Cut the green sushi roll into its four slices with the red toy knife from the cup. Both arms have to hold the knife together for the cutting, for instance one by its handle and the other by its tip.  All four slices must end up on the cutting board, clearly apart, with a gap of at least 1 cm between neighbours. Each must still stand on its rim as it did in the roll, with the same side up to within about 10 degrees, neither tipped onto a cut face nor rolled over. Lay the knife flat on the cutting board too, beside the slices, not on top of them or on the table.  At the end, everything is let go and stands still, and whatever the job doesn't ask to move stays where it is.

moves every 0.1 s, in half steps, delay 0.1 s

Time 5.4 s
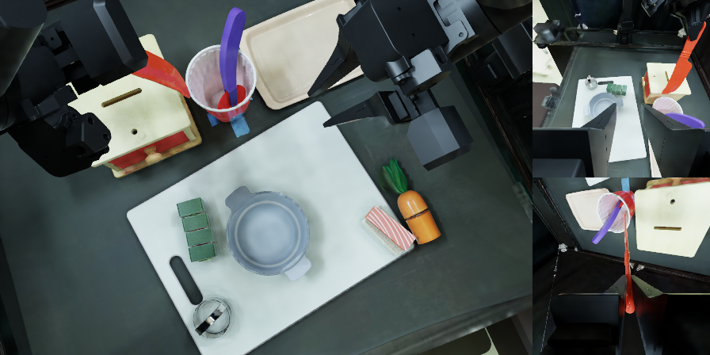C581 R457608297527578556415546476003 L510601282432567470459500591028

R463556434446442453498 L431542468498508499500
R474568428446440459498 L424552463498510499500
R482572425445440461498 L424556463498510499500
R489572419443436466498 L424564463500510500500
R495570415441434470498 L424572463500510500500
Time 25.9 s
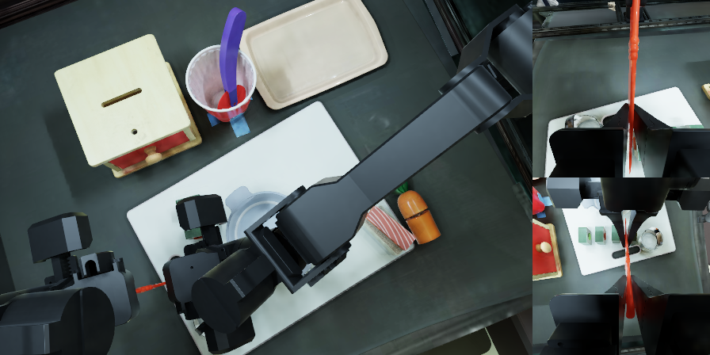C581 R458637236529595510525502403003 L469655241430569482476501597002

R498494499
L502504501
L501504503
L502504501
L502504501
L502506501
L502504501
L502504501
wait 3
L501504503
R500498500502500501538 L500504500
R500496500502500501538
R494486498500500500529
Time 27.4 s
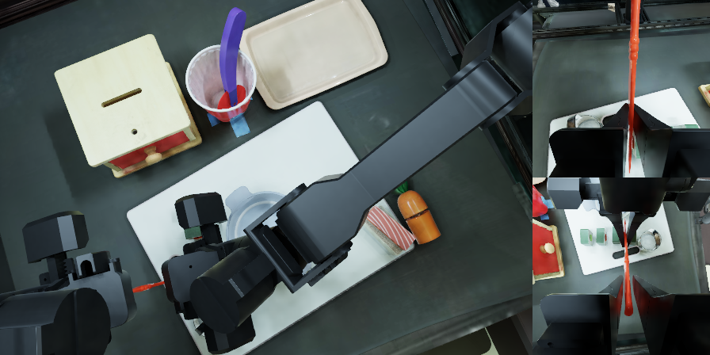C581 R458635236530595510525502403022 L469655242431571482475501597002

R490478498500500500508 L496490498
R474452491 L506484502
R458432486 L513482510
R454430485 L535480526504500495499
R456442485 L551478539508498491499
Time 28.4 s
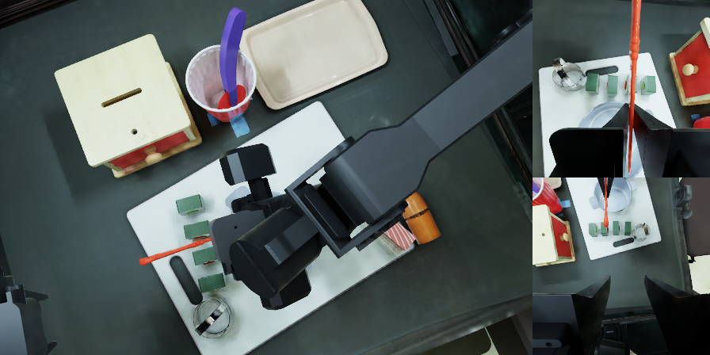C581 R447616232530595510525502403040 L490649259448585496472487595002

L570506589540494458499
L564514593542494457499
L562522594542494457499
L549542589538494462499
L540558583533494469499
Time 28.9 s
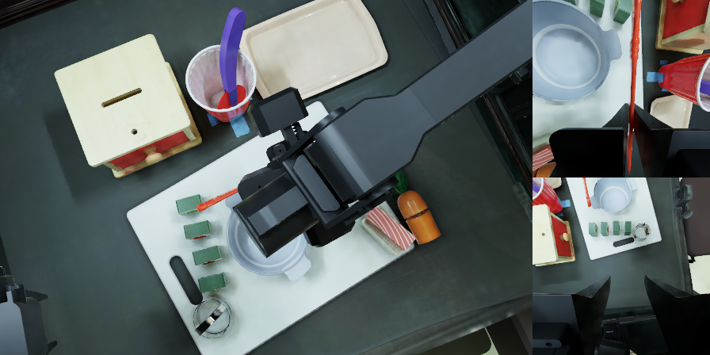C581 R447616232530595510525502403040 L507651282481595526458468585002

L520572559519496482499
L506578537505498493499
L495568515
L496558505
L494538498
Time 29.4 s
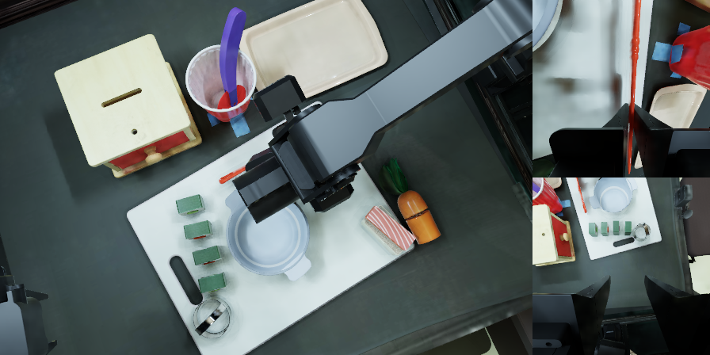C581 R447616232530595510525502403040 L510668293490593535453464581002

L498524499
L496510498
L500504500
hold
hold
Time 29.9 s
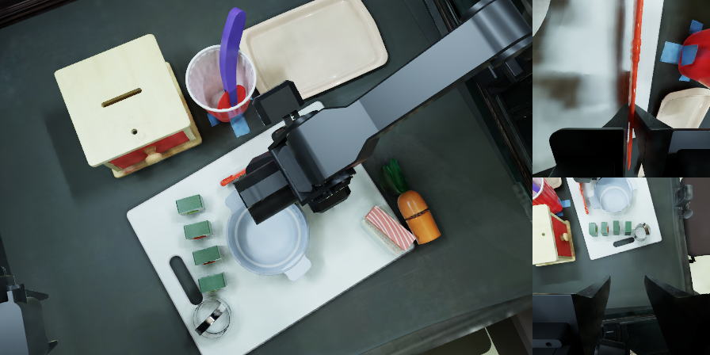C581 R447616232530595510525502403040 L510672294490593536453464580001

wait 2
L502504501
hold
L500500500500500500540
L500498500500500500540
L501498498500500500540
L497492497499500502519
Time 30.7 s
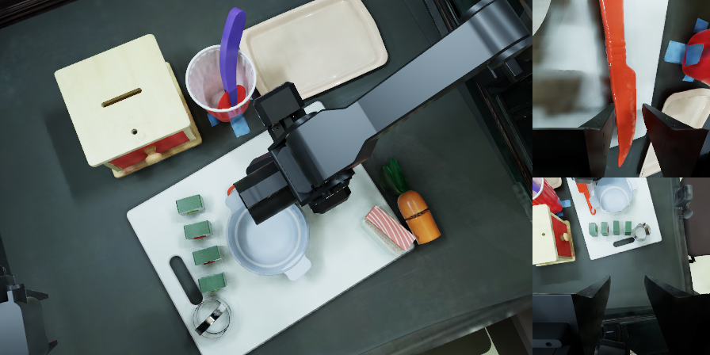C581 R447616232530595510525502403040 L510672293491593536453464580039

L500484496
L501472492
L511446490
L522426490
L530414496
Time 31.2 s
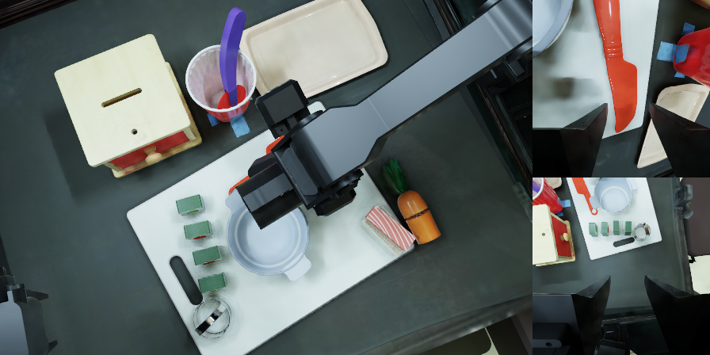C581 R447616232530595510525502403040 L511665292490593535453464581048

L533412504
L533426510
L528438510
L521458507
L515472506
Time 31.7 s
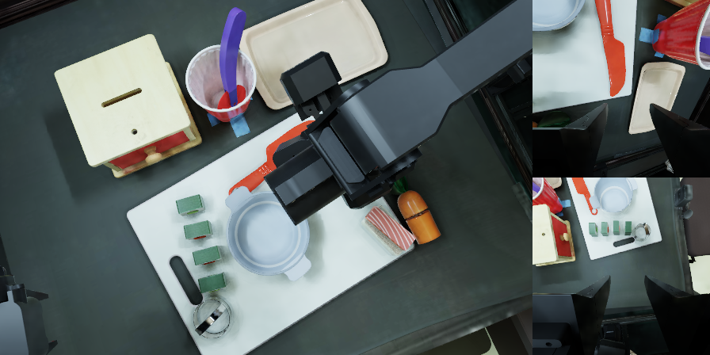C581 R447616232530595510525502403040 L519648293490593536453464580048

L506486502
L501494498
L499496497
L500496500
L500496500
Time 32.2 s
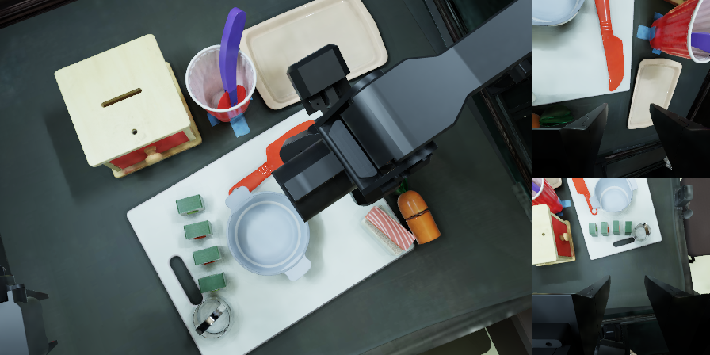C581 R447616232530595510525502403040 L520645293490593536453464581048

hold
hold
L500496500
hold
hold
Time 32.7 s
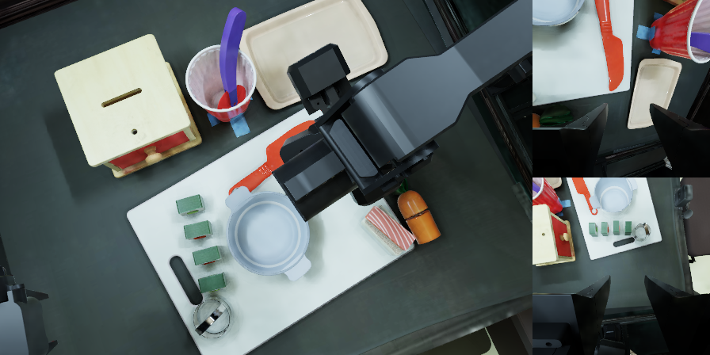C581 R447616232530595510525502403040 L520645293490593535453464581048

hold
hold
hold
hold
hold
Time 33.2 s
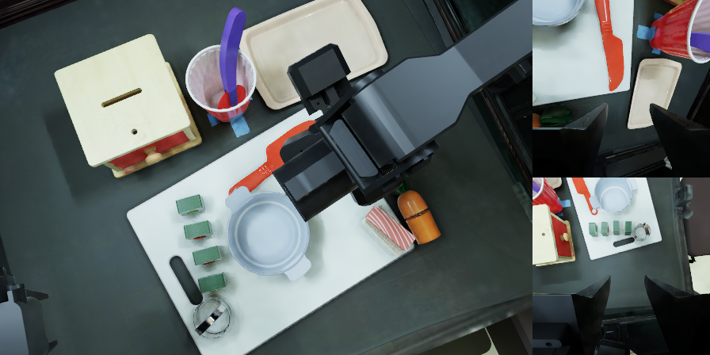C581 R447616232530595510525502403040 L520645293490593535453464581048

done
